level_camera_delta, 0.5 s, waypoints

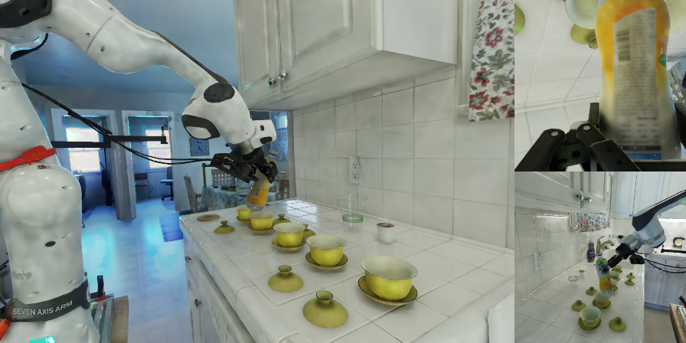R 18 88 809, 29 64 71, -74 -32 59, 63. Camera 280, 0 9 100, 100 5 0

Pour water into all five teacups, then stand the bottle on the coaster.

R524479418501515514460
